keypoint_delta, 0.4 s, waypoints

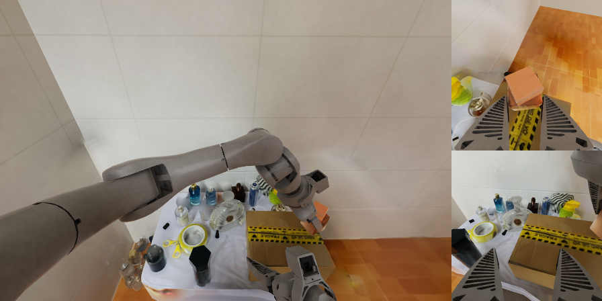R 133 569 286, -21 61 77, 97 3 24, 119. L 296 539 396, 52 83 18, 33 0 -94, 67. Base. Camera 743, 0 55 84, 100 0 0

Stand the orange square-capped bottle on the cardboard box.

R500500500496500499504500501 L498509500496501511502500491 B500500500
